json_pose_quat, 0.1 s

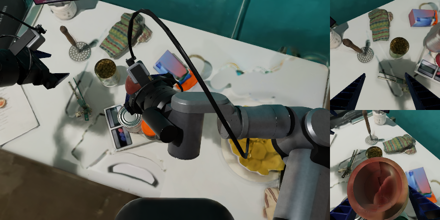R 424 57 200, 57 44 -70, 61 -79 0, 84. L 488 302 198, 44 -43 -79, -71 -71 0, 82. Camera 183 -14 910, 23 0 -97, 0 -100 0
{"right": {"position": [0.424, 0.057, 0.200], "rotation": [0.126, -0.873, -0.296, -0.367], "gripper": 0.084}, "left": {"position": [0.488, 0.302, 0.198], "rotation": [0.122, 0.874, -0.363, 0.300], "gripper": 0.082}}

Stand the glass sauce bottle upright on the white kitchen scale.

{"right": {"position": [0.422, 0.057, 0.197], "rotation": [0.124, -0.873, -0.298, -0.366], "gripper": 0.043}, "left": {"rotation": [0.123, 0.874, -0.363, 0.301]}}
